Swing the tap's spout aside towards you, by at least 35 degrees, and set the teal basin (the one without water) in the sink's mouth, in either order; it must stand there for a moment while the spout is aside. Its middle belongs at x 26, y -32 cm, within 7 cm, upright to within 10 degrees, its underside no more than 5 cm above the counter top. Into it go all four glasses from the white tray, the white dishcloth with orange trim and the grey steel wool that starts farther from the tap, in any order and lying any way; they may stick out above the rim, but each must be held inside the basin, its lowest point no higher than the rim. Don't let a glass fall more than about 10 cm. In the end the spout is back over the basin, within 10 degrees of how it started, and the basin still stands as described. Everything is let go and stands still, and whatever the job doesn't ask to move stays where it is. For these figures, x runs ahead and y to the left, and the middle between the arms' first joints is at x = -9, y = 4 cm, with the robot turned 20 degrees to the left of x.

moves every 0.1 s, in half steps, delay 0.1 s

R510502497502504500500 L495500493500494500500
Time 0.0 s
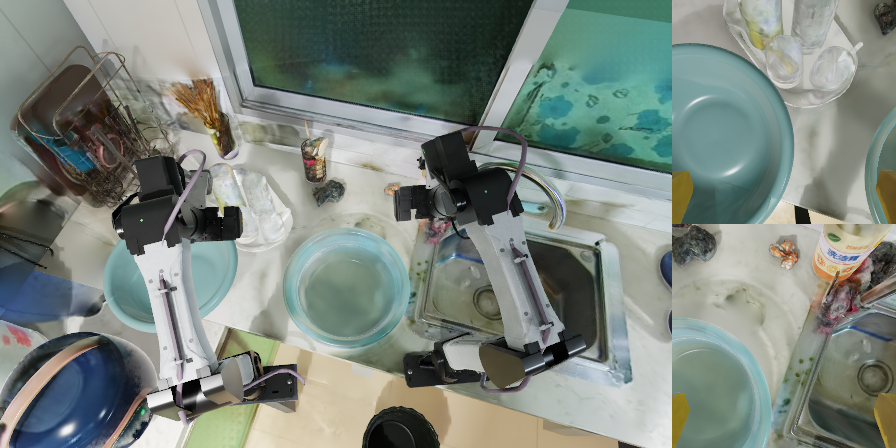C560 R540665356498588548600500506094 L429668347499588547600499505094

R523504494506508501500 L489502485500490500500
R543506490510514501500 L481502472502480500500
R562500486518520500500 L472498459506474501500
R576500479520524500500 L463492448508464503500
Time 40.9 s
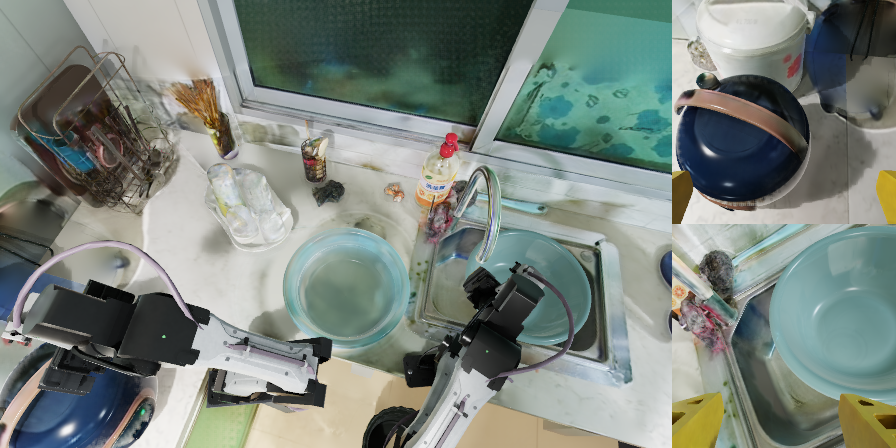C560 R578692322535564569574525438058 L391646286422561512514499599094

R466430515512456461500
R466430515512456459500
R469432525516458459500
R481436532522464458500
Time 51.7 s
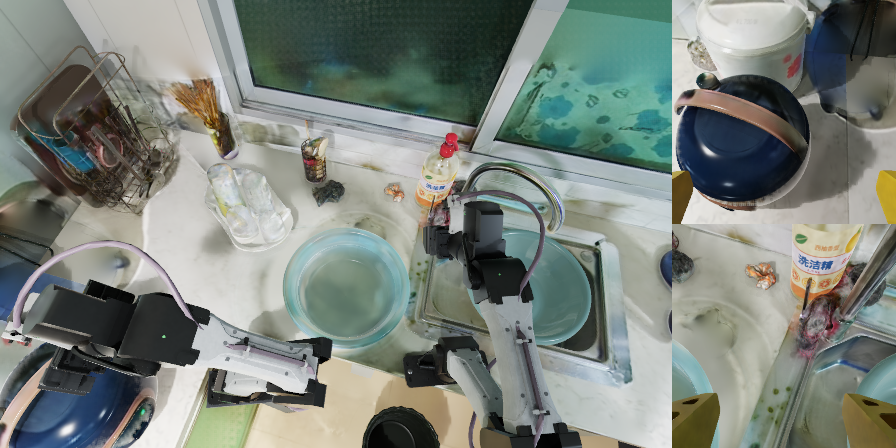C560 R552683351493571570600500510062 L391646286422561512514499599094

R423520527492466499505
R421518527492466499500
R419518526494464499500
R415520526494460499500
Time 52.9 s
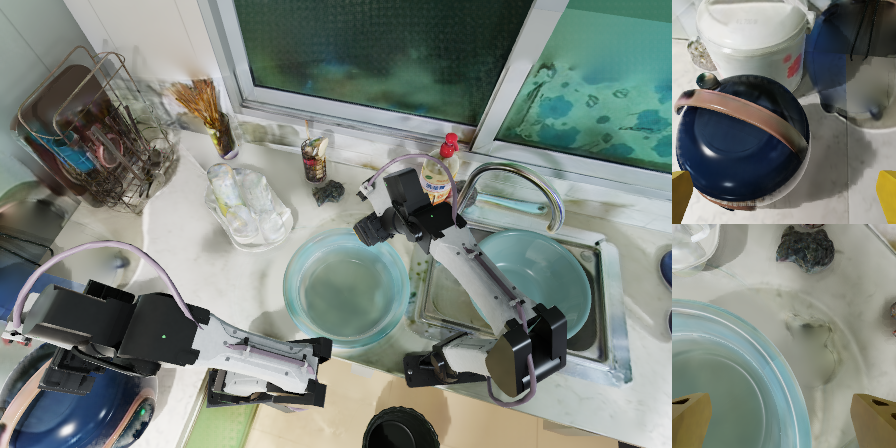C560 R512693364463580546577499563070 L391646286422561512514499599094

R410522519494454499500
R410522519494454497506
R412524518494452497506
R412526514494452497500
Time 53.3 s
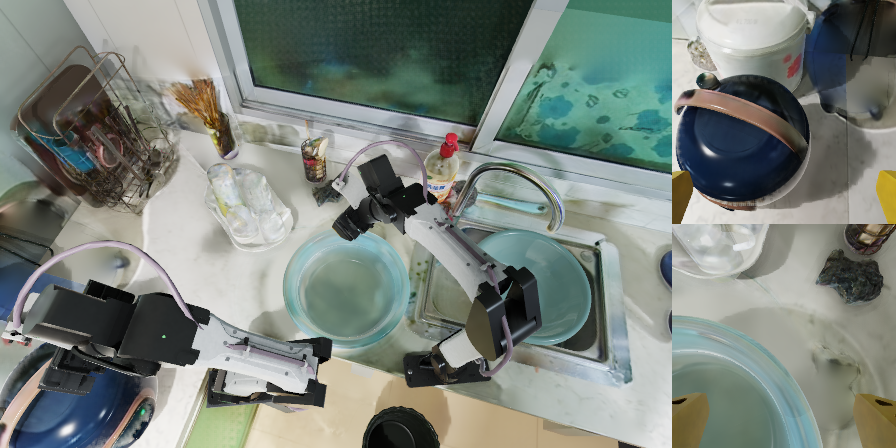C560 R498696369456582536562499578074 L391646286422561512514499599094

R412528512494452497500
R412530512494452495500
R414530512494454495500
R418528512494456497500
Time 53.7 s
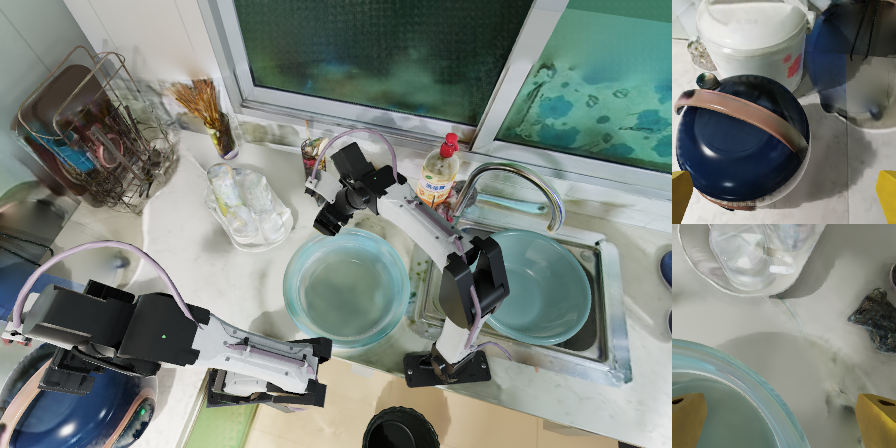C560 R484698373452585523543500590075 L391646286422561512514499599094

R422528513494458497500
R429528511496460498505
R433528510496462500505
R439528506496464500500
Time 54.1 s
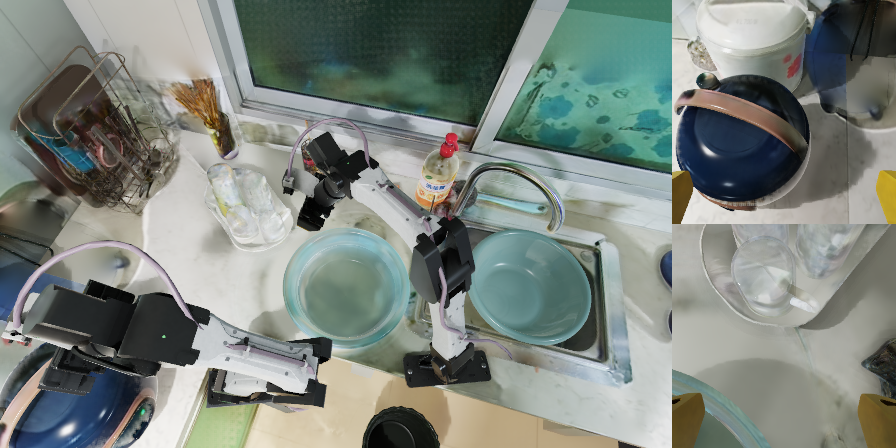C560 R473701376452587513526500597078 L391646286422561512514499599094

R443526505496468500500
R460524500496476500500
R466524499496478500500
R468524499494480499500
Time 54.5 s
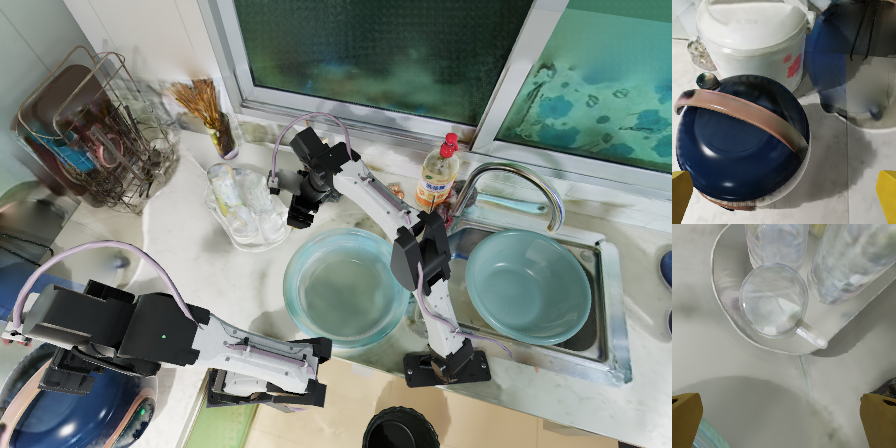C560 R465702378452587507513499599079 L391646286422561512514499599094

R470526501494482501500
R472530499494484501500
R474530496492486499500
R474528496492486499500
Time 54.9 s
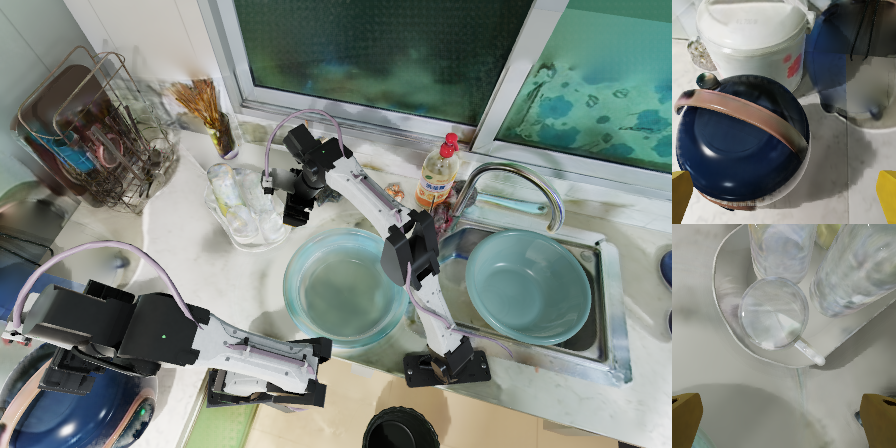C560 R462703379452588504507499600079 L391646286422561512514499599094

R476526496494488501500
R478528496494488501500
R478528496492486499500
R482528496492488499500
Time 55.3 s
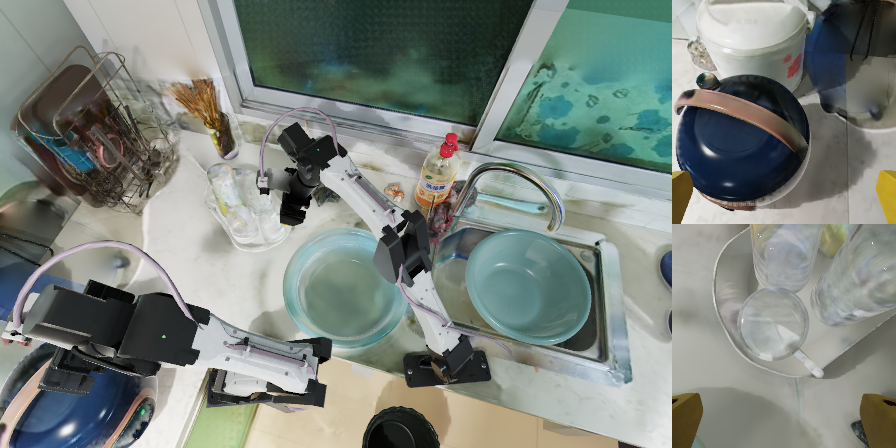C560 R459703380453588503503498600079 L391646286422561512514499599094

R484530494492490501500
R491528491492494501500
R491524491492494501500
R493524491492494501500
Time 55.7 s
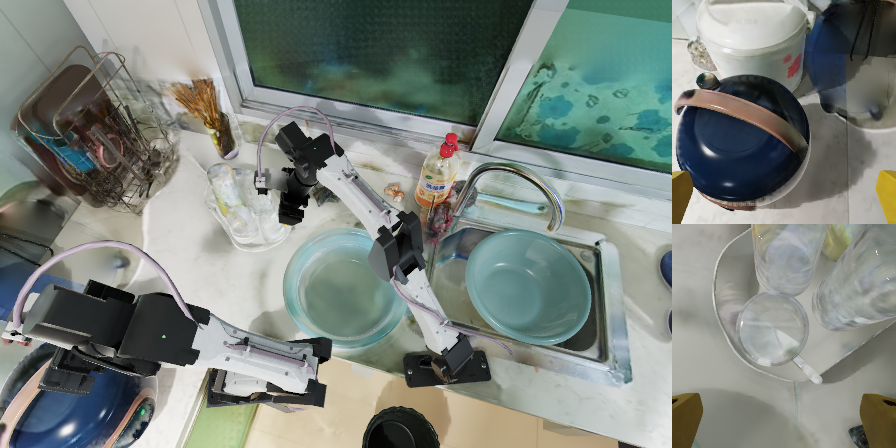C560 R458703380453588502500498600079 L391646286422561512514499599094

R493524491492494501500
R493522493492496501500
R496518496494498499500
R498512496
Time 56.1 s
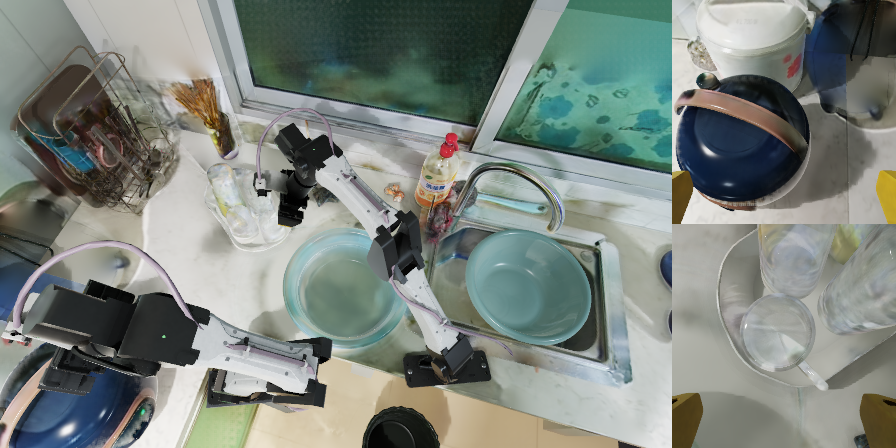C560 R457706379453588498498501600079 L391646286422561512514499599094

hold
hold
hold
hold
hold
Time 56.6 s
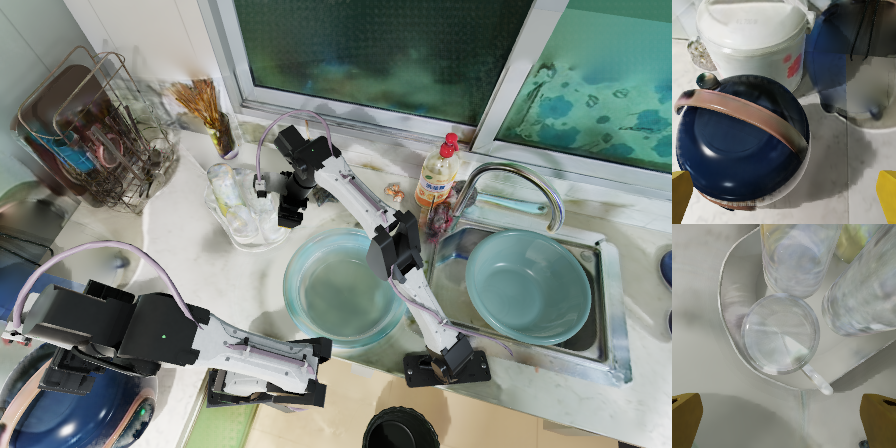C560 R457707379453588497498502600079 L391646286422561511514499599094

hold
R500494502
R500492502
R500492502
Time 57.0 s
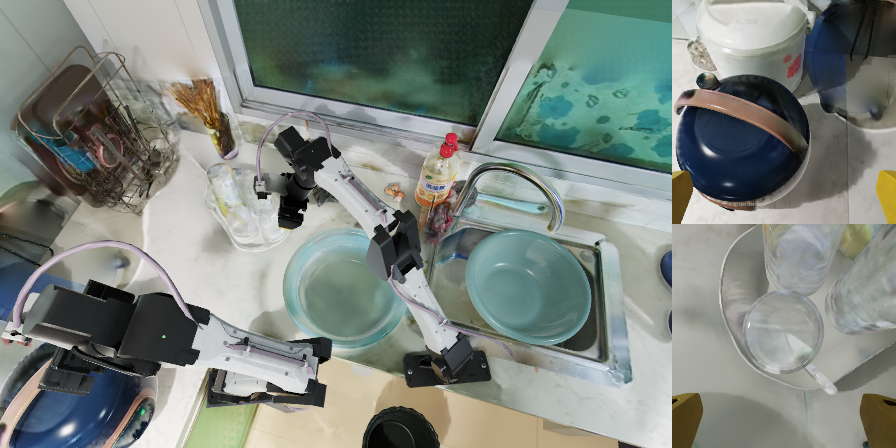C560 R457708379453588496498503600079 L391646286422561511514499599094

R496500502
R490508501
R484524496500504500500
R480536494
R481540490498506498500
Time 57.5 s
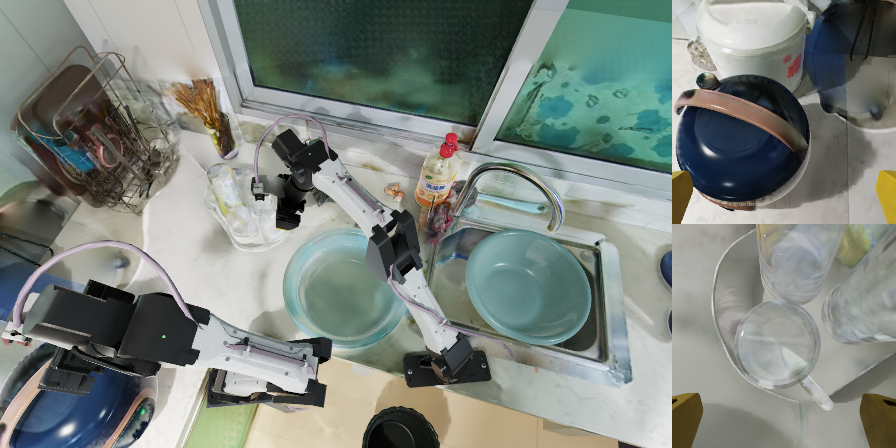C560 R455711379452588497497502600079 L391646286422561511514499599094

R478536494500508500500
R482534496500508498500
R484526498500508498500
R490514503500506498500
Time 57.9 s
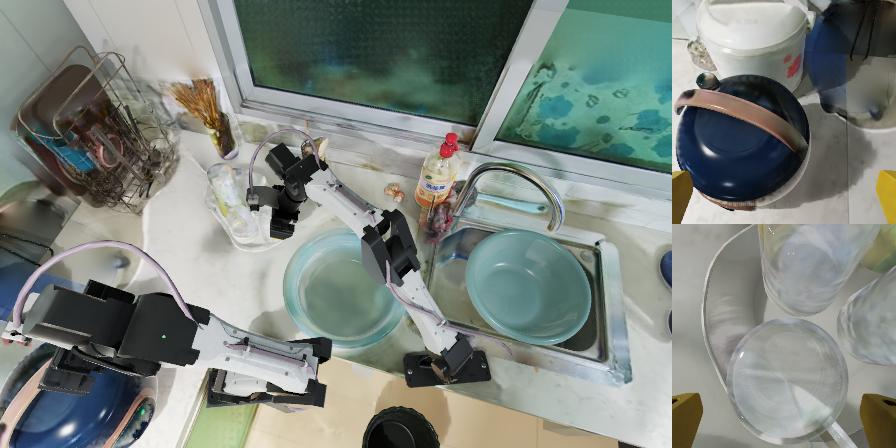C560 R450719377452587497498502600079 L391646286422561511514499599094

R494522503498506496500
R496530504498506496500
R493536505498506496500
R496542502497506494500
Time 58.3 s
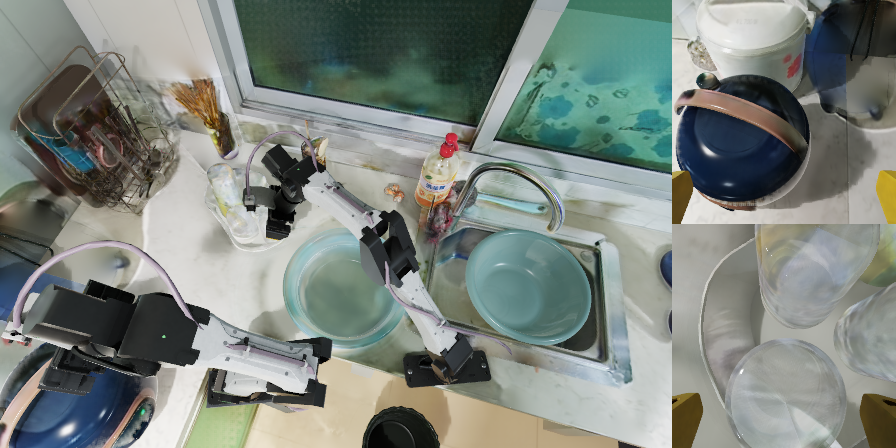C560 R448719378450587499498500600079 L391646286422561511514499599094

R498546502495506491500
R498550502495506491500
R498552504495506491500
R498546504497506494500
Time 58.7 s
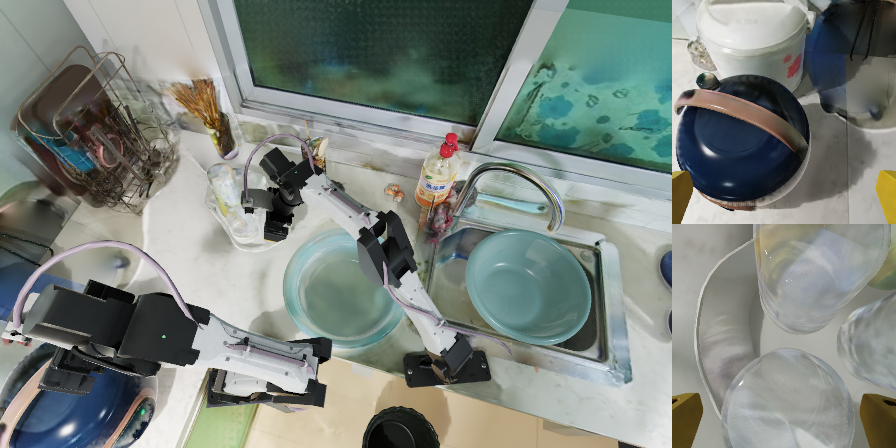C560 R446721377450587499498500600079 L391646286422561511514499599094

R500538504497504494500
R504536502495504493500
R506534503495504493500
R506530503497504494500
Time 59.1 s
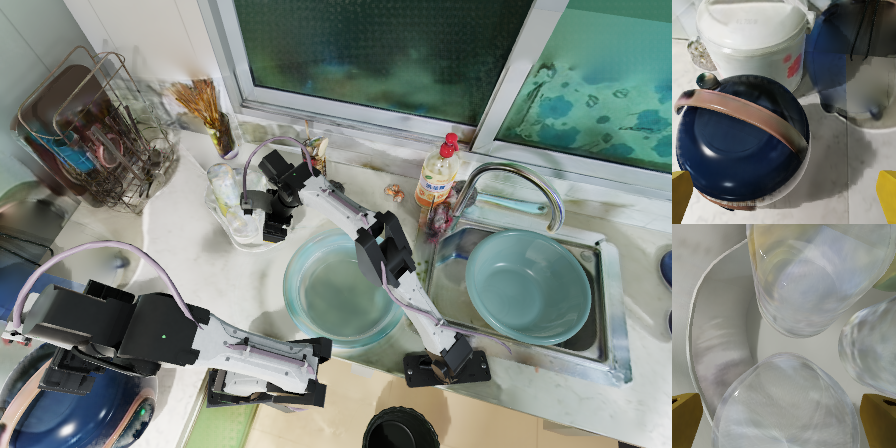C560 R445723377450587499499500600079 L391646286422561511514499599094

R506528503497504494500
R506528503497504494500
R504526502497504494500
R504518502498504496500
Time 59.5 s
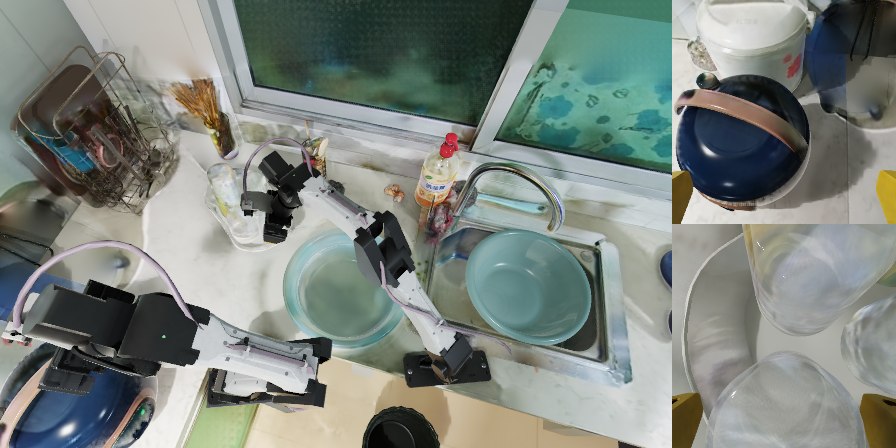C560 R446725378451587499499501600079 L391646286422561511514499599094

R502506502
R500496500
R500496500
R500496500
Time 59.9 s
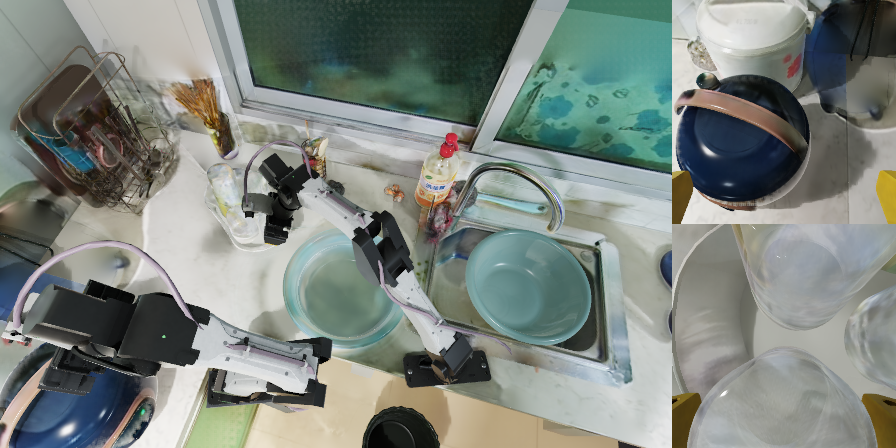C560 R446727378453588499501502600079 L391646286422561511514499599094

R500494500
R498492500
R500492500
R500492500
R500492500
R498492500
R498492500
R498490500500500502460
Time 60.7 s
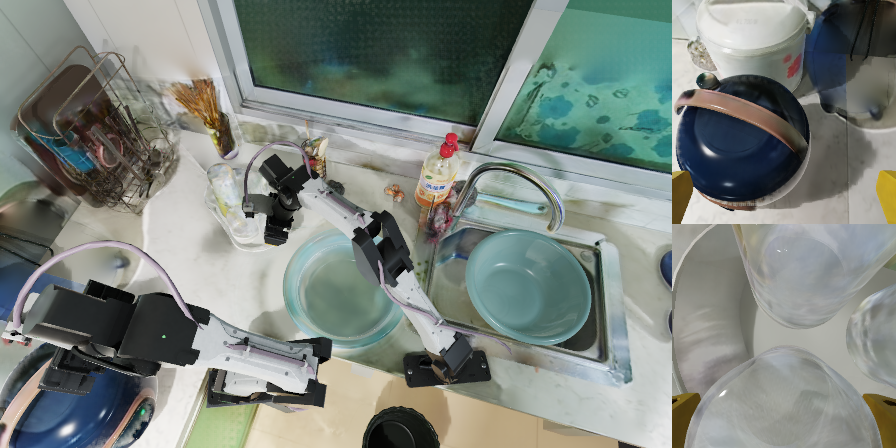C560 R446727378453588498501502600079 L391646286422561511514499599094

R498490500500500502460
R498490500500500502460
R498490500500500502460
R498490500500500502460
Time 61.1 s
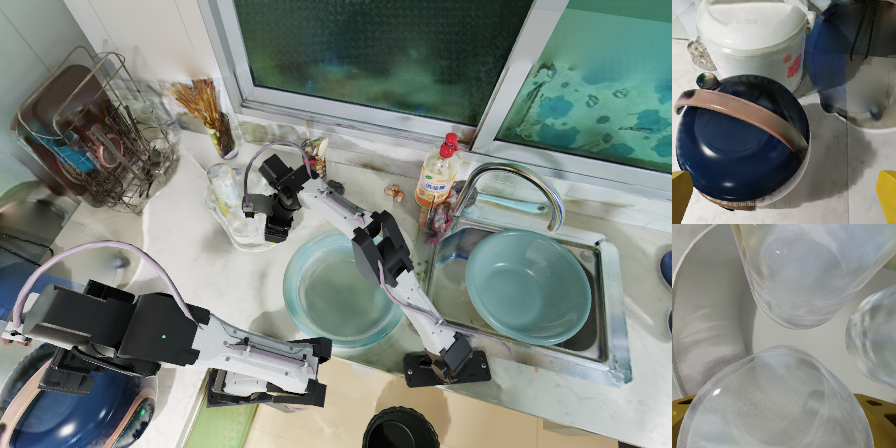C560 R446727378453588499501502600065 L391646286422561511514499599094

R498490500
R498478500502500504490
R498468500501500506490
R500444500501500512490
R502418500500500516490
R506386503502500524490
R508358503503498530490
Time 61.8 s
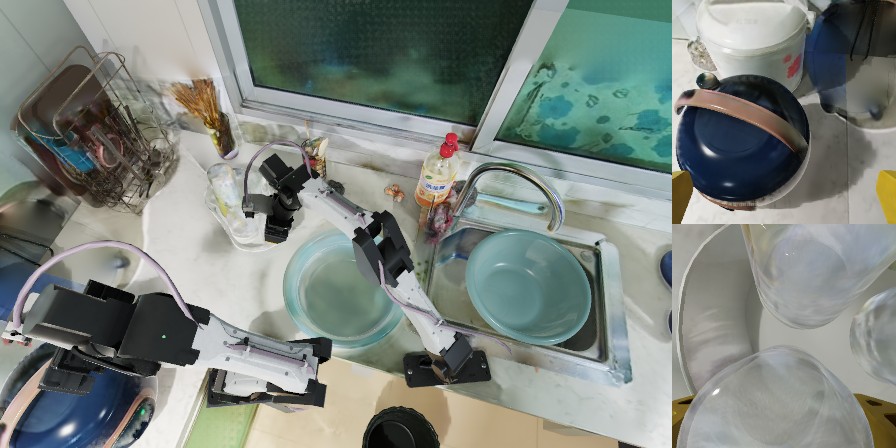C560 R446726377452588497500504600065 L391646286422561511514499599094

R511350507505500531490
R513358513505500531490
R507394515506500525490
R501426512506500519490
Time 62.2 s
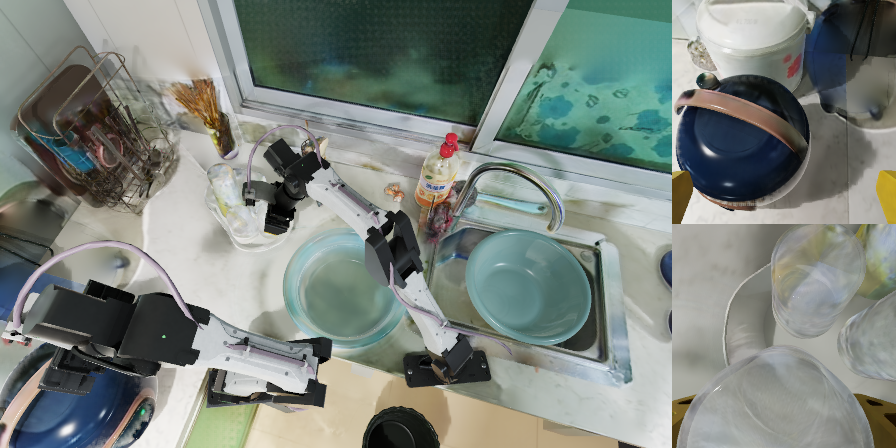C560 R448710376444583497500504600065 L391646286422561511514499599094

R499448508505500515490
R499452506505500513490
R501454506505500513490
R501454508505500511490
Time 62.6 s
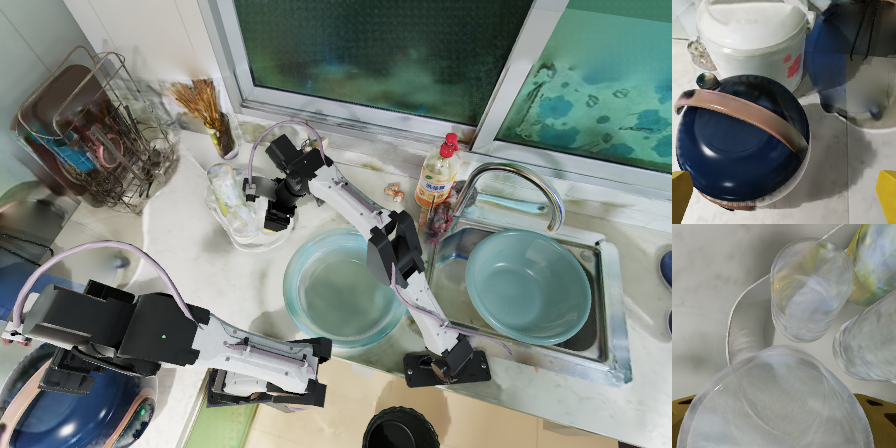C560 R448708376442582496500504600065 L391646286422561511514499599094

R501458508505500511490
R501468508505500509490
R501480506
R500492502
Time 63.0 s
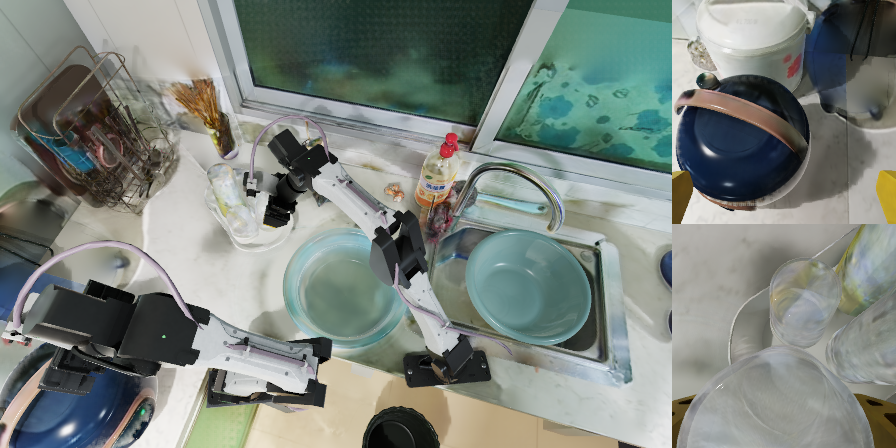C560 R448703377439579498500502600065 L391646286422561511514499599094

hold
R498508500
R500508500
R500508500
R500508500
R500510500
R500508500
R500508500
R500508500
R508508501498502498490
R518508502498504496490
R540508506498510496490
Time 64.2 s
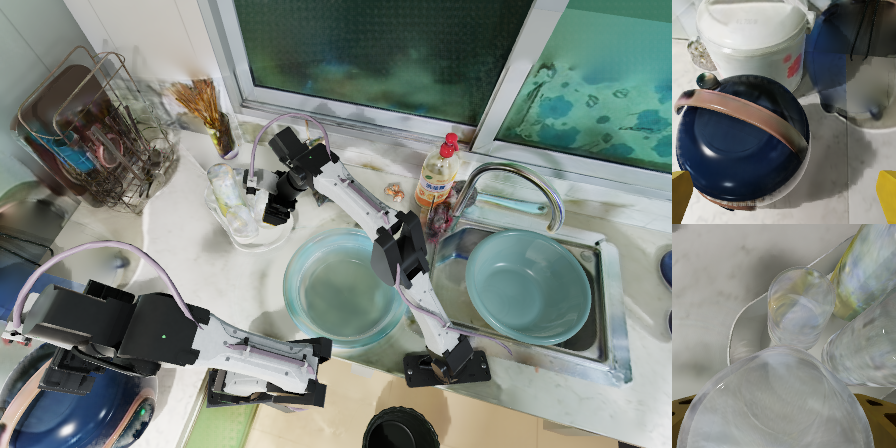C560 R448702377438578499500502600065 L391646286422561511514499599094

R557496510498514496490
R577482515502518496490
R586474520504522496490
R591480519503522494490
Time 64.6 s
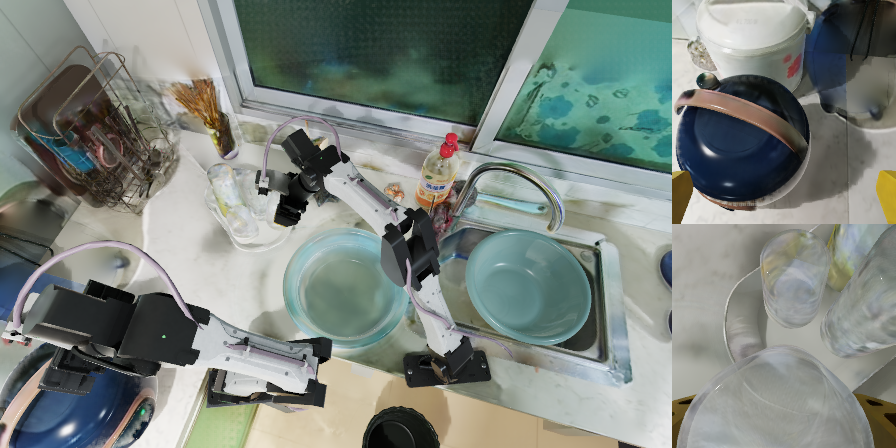C560 R457703379439580501506503600065 L391646286422561511514499599094

R591488517501524492490
R589496517499524492490
R589498517499524492490
R591496517499524492490
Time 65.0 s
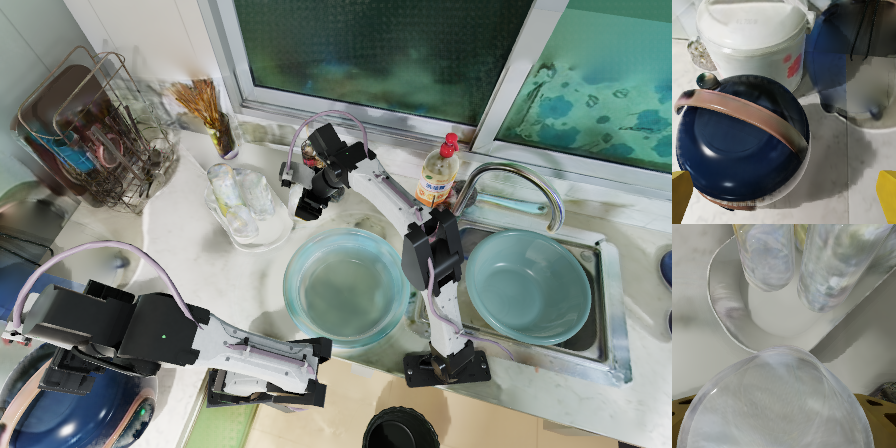C560 R471701381442581508516502599065 L391646286422561511514499599094

R593496517499524494490
R589496517499522494490
R589498513499522492490
R589500511499522492490
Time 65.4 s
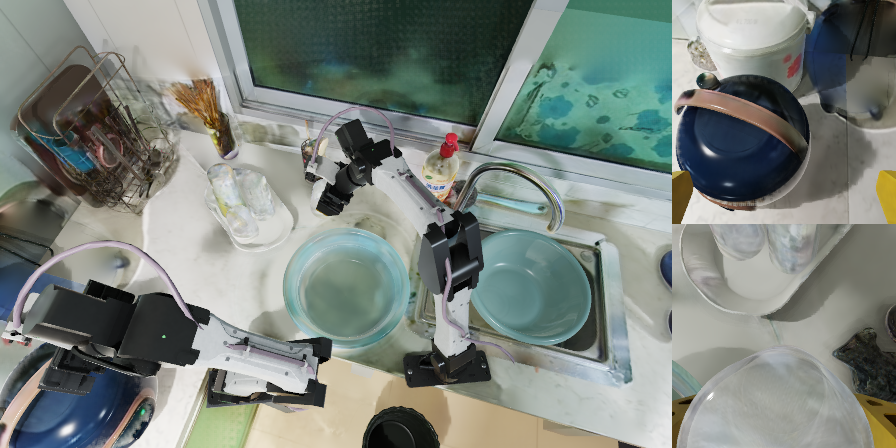C560 R485699385445582514528502596065 L391646286422561511514499599094

R588502506497522492490
R590504501497522492490
R593506493497524492490
R592508489495522489490
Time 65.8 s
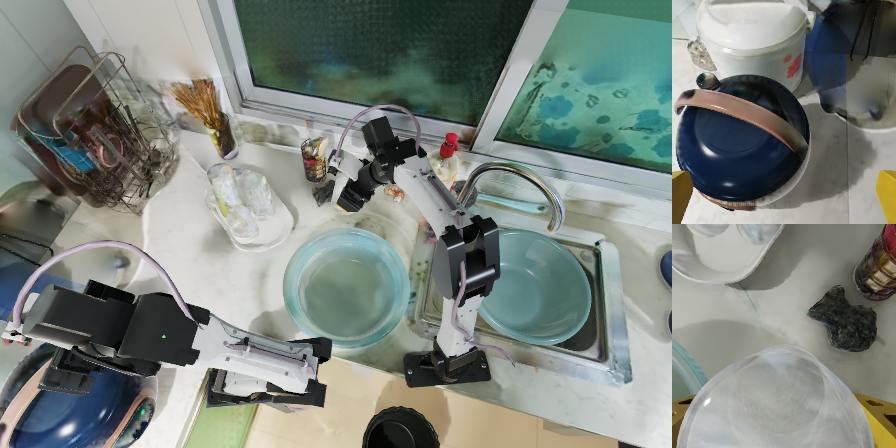C560 R499699386448583520539502592065 L391646286422561511514499599094

R590508485497522492490
R590512479495524491490
R587516474495522491490
R585516472495522491490
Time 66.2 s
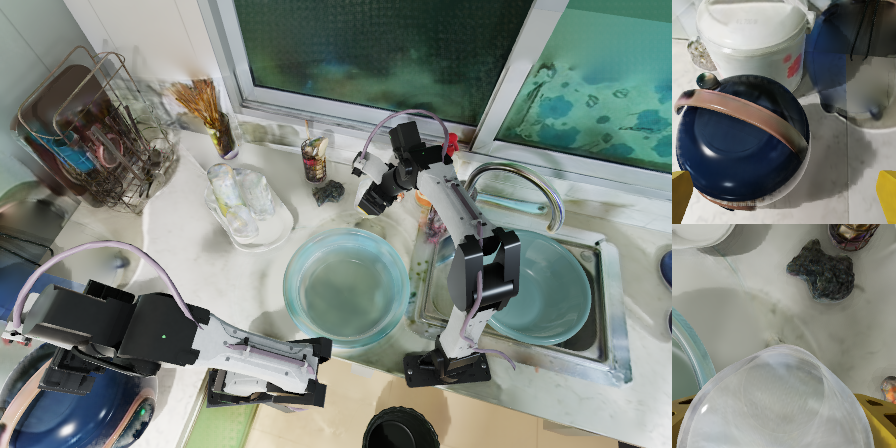C560 R514698384453585525550502587065 L391646286422561511514499599094

R584520466495522491490
R580520463495522491490
R578522457495522491490
R577522455495522491490
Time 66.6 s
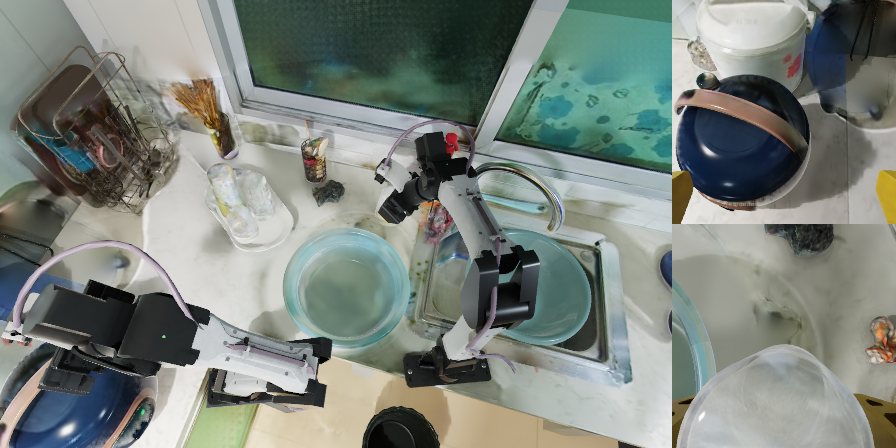C560 R527700378458586529560502580065 L391646286422561511514499599094

R575526453495522491490
R573526453495522491490
R575528449493520491490
R573528451493520491490
